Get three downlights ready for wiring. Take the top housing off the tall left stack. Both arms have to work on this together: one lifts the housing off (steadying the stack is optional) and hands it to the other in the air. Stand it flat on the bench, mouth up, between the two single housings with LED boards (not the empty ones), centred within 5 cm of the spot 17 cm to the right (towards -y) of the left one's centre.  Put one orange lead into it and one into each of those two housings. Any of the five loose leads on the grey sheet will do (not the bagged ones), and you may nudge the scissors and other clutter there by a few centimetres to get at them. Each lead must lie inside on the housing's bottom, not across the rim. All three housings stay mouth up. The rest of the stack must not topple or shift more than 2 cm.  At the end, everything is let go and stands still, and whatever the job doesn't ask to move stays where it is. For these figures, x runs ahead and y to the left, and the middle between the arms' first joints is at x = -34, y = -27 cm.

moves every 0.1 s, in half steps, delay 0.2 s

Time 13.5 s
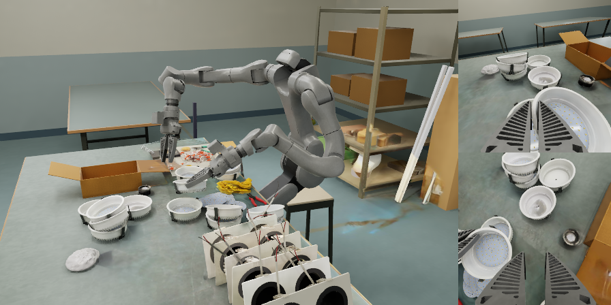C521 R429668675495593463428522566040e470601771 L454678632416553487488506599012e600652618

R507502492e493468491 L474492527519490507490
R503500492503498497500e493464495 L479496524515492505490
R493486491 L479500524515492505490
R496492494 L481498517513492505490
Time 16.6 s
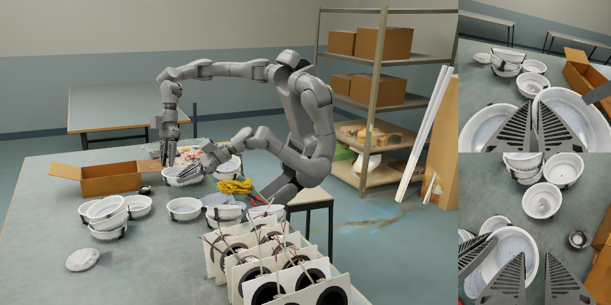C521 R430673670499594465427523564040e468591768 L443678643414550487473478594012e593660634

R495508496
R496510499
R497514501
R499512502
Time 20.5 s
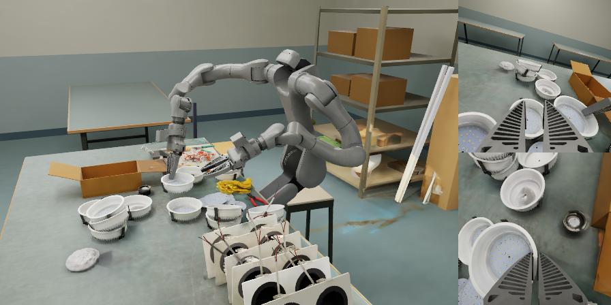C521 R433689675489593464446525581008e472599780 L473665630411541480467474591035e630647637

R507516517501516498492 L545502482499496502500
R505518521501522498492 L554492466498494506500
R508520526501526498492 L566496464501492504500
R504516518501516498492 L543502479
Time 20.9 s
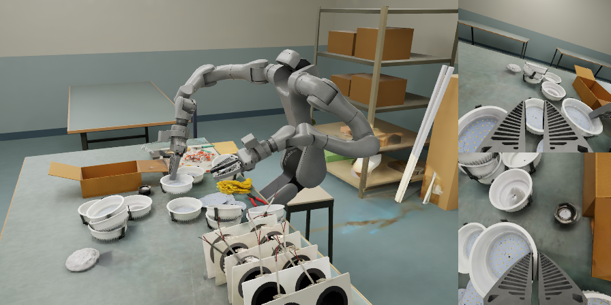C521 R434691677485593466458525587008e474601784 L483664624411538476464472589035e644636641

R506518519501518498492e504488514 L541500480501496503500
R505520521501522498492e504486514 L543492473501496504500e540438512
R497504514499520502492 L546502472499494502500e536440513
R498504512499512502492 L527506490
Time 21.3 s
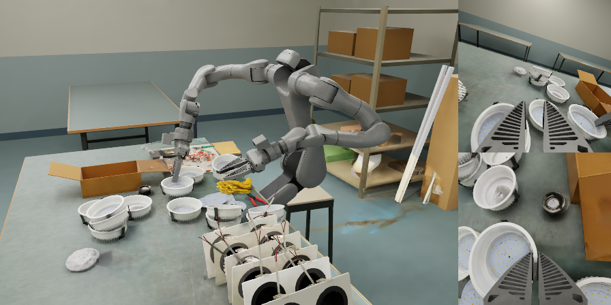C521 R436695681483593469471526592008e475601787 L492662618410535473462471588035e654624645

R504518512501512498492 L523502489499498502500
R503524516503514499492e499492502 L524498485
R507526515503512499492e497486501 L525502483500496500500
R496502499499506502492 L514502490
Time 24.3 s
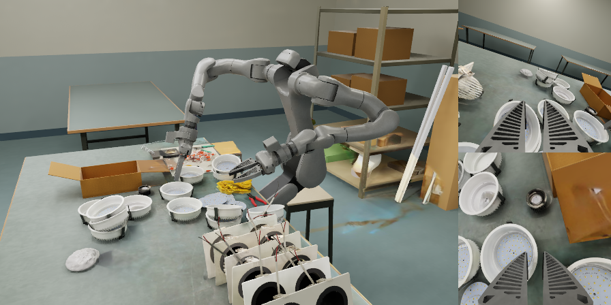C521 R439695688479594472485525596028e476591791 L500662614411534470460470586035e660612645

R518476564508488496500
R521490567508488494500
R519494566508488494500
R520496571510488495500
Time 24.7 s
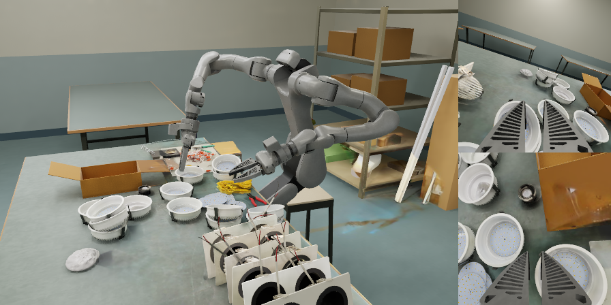C521 R444689700486596476479521595023e480585799 L500662614411534470460470586035e660612645

R520496571510488495500e522480527
R509496546505492498500e514476515
R501488539504492499500
R512492555508490496500
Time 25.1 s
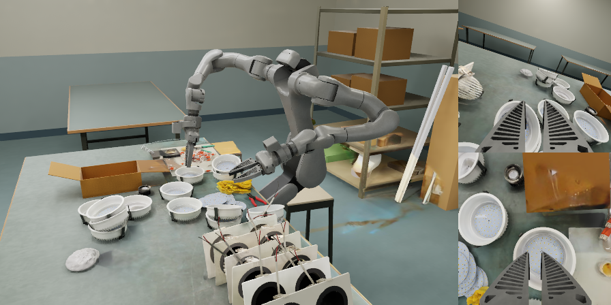C521 R450689714493598481472516595023e485583805 L500662614411534470460470586035e660612645

R518496570510488495500
R507498547507492498500
R507498545505492498500e514482514
R516500563508490496500e519478517
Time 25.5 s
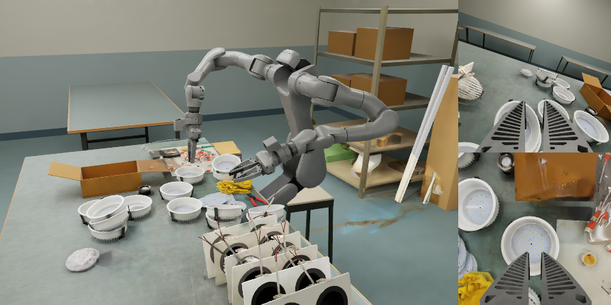C521 R453688724498599485466513593023e488581809 L500662614411534470460470586035e660612645

R510488563507488498500
R503490539504492499500
R508496543505492498500
R517498561508488494500e513482511
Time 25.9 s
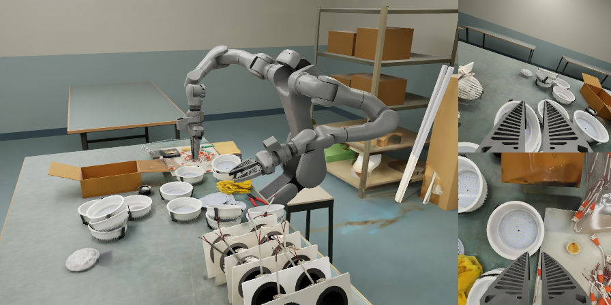C521 R457688736502599490460510591023e492579812 L500662614411534470460470586035e660612645

R520498571510488495500e515478512
R499488540506492500500
R503492539504492499500
R515498558508488496500
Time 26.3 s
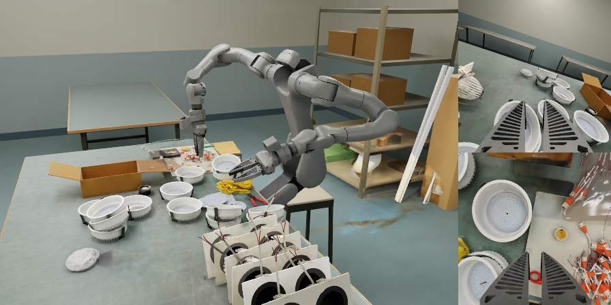C521 R461688747507600496454507589023e495577815 L500662614411534470460470586035e660612645

R520498569508488494500e516486510
R510498544506492496500e507474505
R497488539506492500500
R512496562510488497500
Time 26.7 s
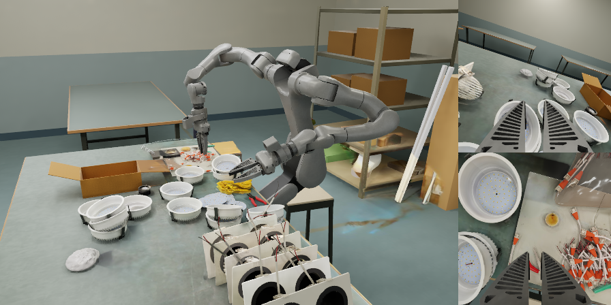C521 R466689758512599501449505586023e498577817 L500662614411534470460470586035e660612645

R520498571510488495500
R510498544505492498500
R508502543505492498500e511492506
R517508555506490496500e511492506
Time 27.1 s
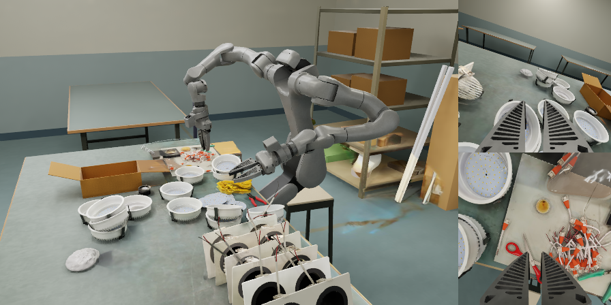C521 R469688769515599508443502582023e500576818 L500662614411534470460470586035e660612645

R509502554508490496500
R502500530504494499500
R503510527504496499500
R505516527504494499500
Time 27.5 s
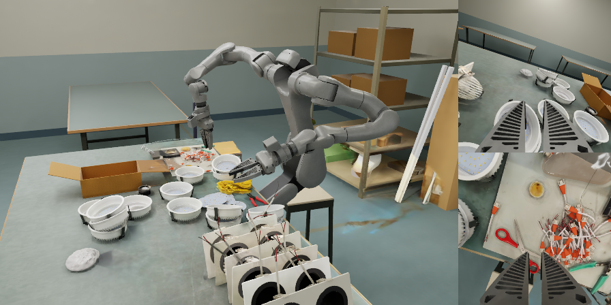C521 R473689779518598512438501579023e503576820 L500662614411534470460470586035e660612645

R508516524503494497500
R507514517e498484499
R505512515e496474499
R487502506
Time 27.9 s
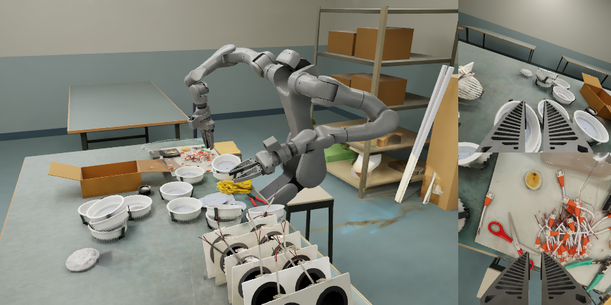C521 R475692784519597515436501577023e504578820 L500662614411534470460470586035e660612645

R489506502501498503500
R495510502e489486494
R498512506
R496510505
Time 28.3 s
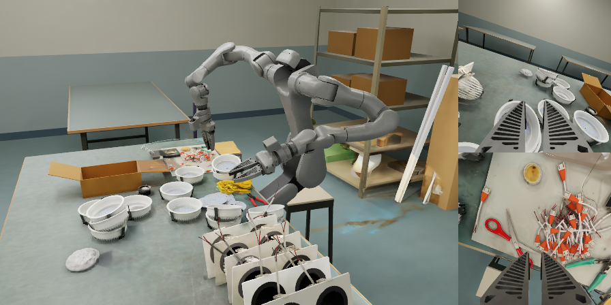C521 R475694785520597515435501576023e503575820 L500662614411534470460470586035e660612645

R495510502
R499508502e491490495
R497504501e491488495
R491500501
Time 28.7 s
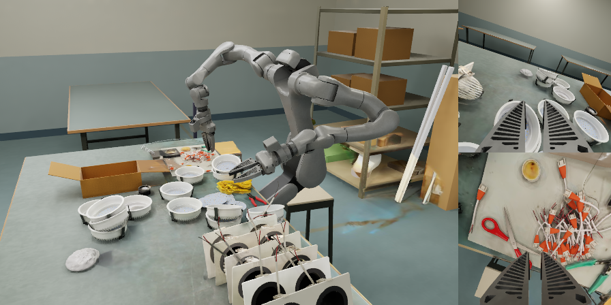C521 R475695786520597516435501576023e503574820 L500662614411534470460470586035e660612645

R493500502
R496500501
R496500501
hold
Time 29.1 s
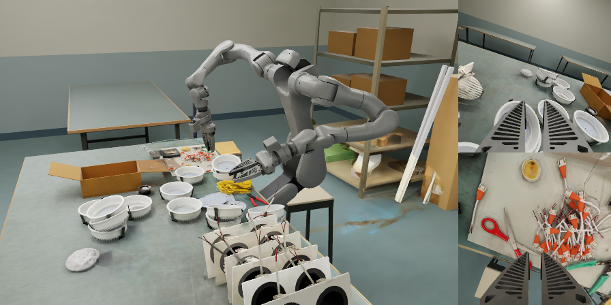C521 R475696786519597516435501576023e502572819 L500662614411534470460470586035e660612645

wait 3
R495502496500504500495
R491504495500508500495
R487504495503516499494
R484504492503524499495
R477510494502528501500
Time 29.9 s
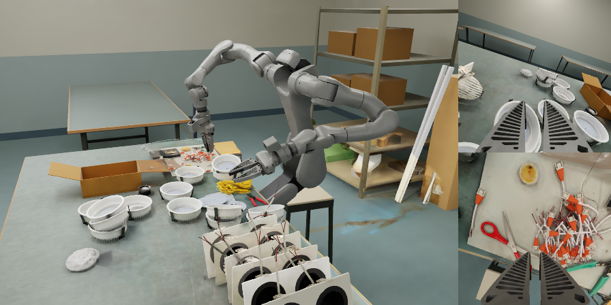C521 R473696785520597515438501579017e501572818 L500662614411534470460470586035e660612645

R472512490502532501500e486514491
R475520491502528501500e487526493
R489532496501524498500
R494532498501518498500
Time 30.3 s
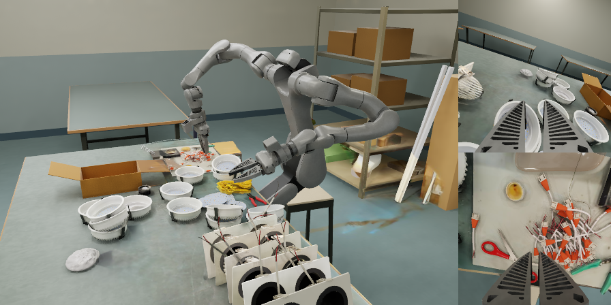C521 R468697781522597511455500589013e497571816 L500662614411534470460470586035e660612645

R496528501501510498500
R500524500501506498500e499530502
R502514501e504530506
R514516507
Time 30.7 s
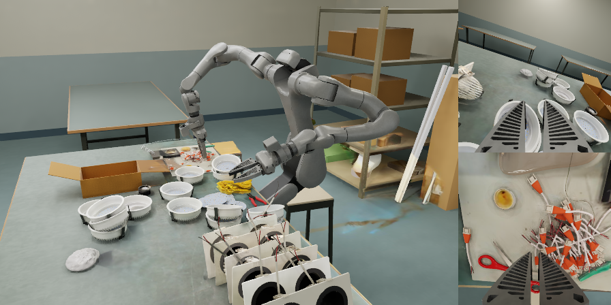C521 R465703780523597509465500593013e495574814 L500662614411534470460470586035e660612645

R508514503
R504512501
R499510502
R499508502
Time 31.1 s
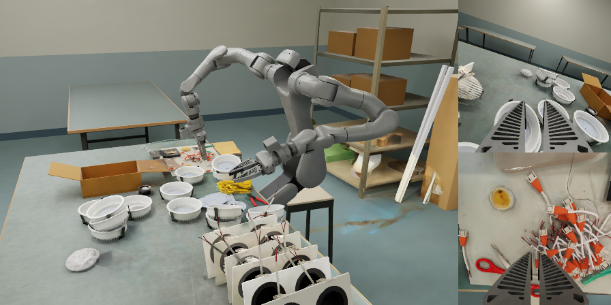C521 R467706780524597509466500594013e495578815 L500662614411534470460470586035e660612645

R499510502
R497510501
R499506502e503512503
R499502502500502500495e505510504
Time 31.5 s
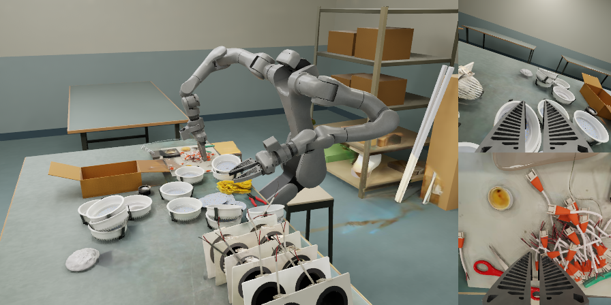C521 R467707780524597509466500594013e494579814 L500662614411534470460470586035e660612645

R506502506501502498495
R504502506500500500495
R505502504500500500495
R504500501
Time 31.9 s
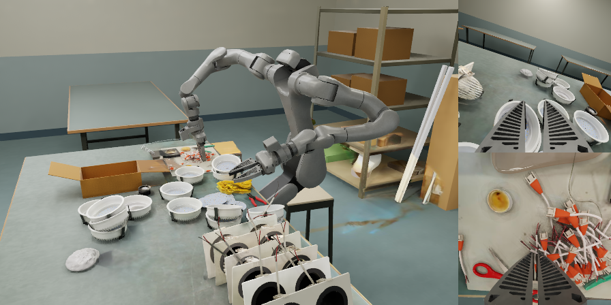C521 R466708780523597508466500594003e495580814 L500662614411534470460470586035e660612645

R503500503
hold
R502500501501500498507
hold
hold
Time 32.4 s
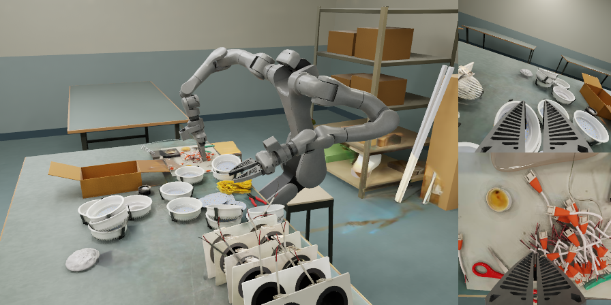C521 R466708781523597508466500594002e495580815 L500662614411534470460470586035e660612645

hold
hold
R501498490
R503494480
R502482475
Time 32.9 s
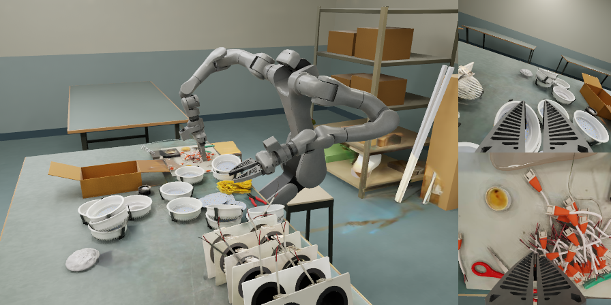C521 R467708780524597508466500594002e494580814 L500662614411534470460470586035e660612645

R501472473
R494456468
R489444464501496504500
R482432454501492504500e488468487
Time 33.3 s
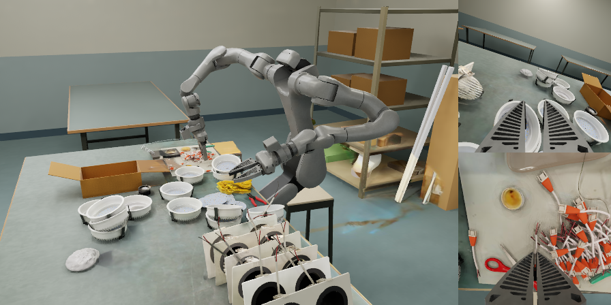C521 R468704775525596508466501594002e493578813 L500662614411534470460470586035e660612645

R479426444499490504500
R478444441499486502500
R477462439499484502500
R483472441499484502500
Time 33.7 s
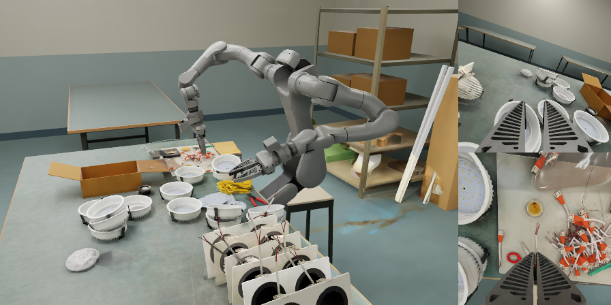C521 R466691765523597508462501592002e490572810 L500662614411534470460470586035e660612645

R485482440499482502500
R483488435499480502500e460470439
R485494433500480500500e460474433
R484496461501486503500
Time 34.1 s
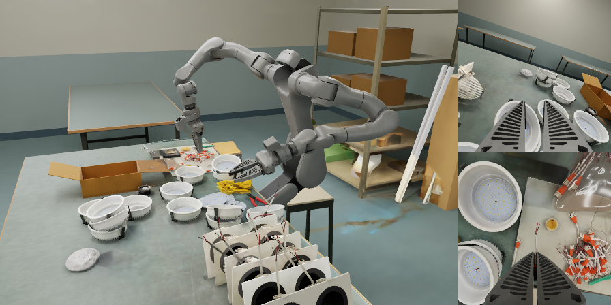C521 R462686752521597509451502587002e483567801 L500662614411534470460470586035e660612645

R488502462501486503500
R482500443499482502500
R481502434499478502500
R489504460499486502500
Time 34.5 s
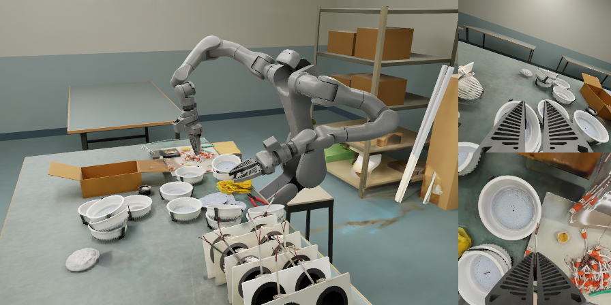C521 R459685741518598511441502581002e477564791 L500662614411534470460470586035e660612645

R491504459499486502500
R483502441499480502500e480498438
R482504432499478502500e477500426
R488502456499486502500
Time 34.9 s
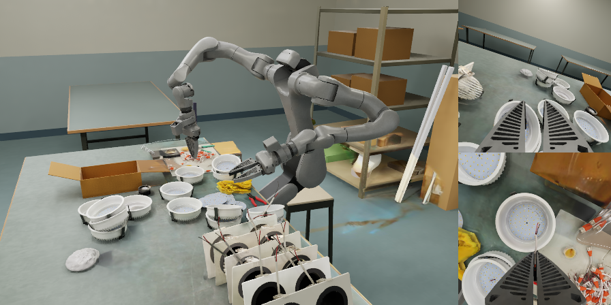C521 R456685730516598511432503574002e473565782 L500662614411534470460470586035e660612645

R490502456499486502500
R483502441499480502500
R484504431499478502500
R492504457500486500500
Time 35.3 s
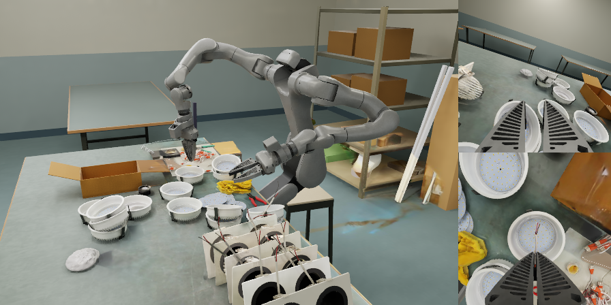C521 R452685718513598512424502565002e470565771 L500662614411534470460470586035e660612645

R490504456499486502500e498498446
R483502441499482502500e501498432
R480498425499478504500
R489502452499484502500
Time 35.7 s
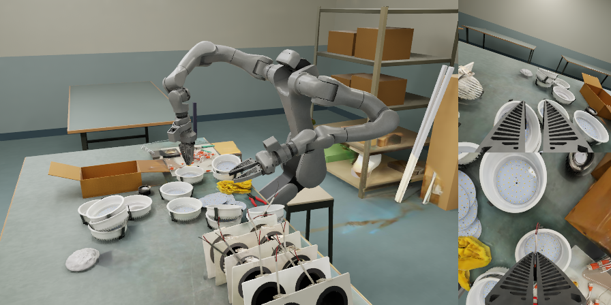C521 R450685708511599512417503555002e468568760 L500662614411534470460470586035e660612645

R493504455499486502500
R485502440499482502500e510504436
R487504428497478501500e515502422
R489500447499484504500
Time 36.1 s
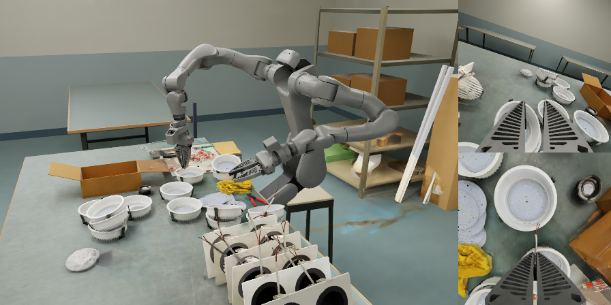C521 R446685696508599512411502545002e469571748 L500662614411534470460470586035e660612645

R489504447499486502500
R485508435497482501500
R490510431497480501500e525506435
R491526435497482501500e526514437
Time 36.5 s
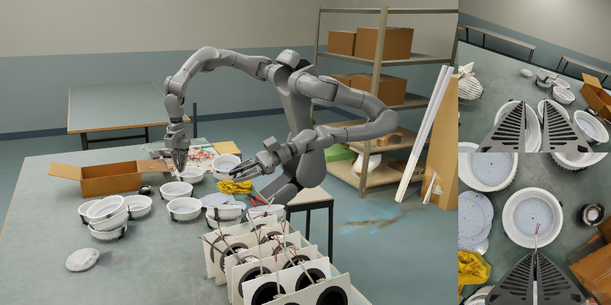C521 R443685685505599512406501534002e472572736 L500662614411534470460470586035e660612645

R485534435496482505500
R495528460499488504500
R500534481
R497540490
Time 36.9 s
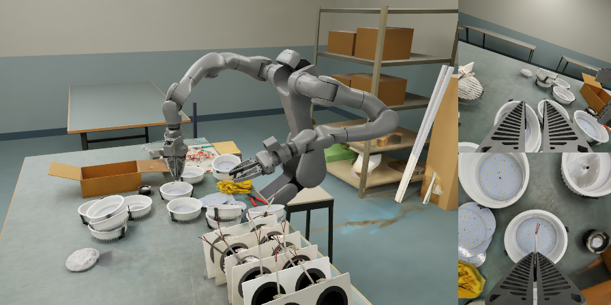C521 R440690674503599511403501523002e476577725 L500662614411534470460470586035e660612645

R501542492500496500500
R500528494
R499524496
R499522497
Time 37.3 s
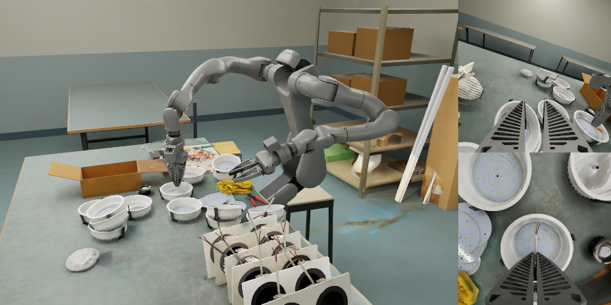C521 R440697672503599511402500521002e477582723 L500662614411534470460470586035e660612645

R499520497
R497516497
R497514497
R498508499
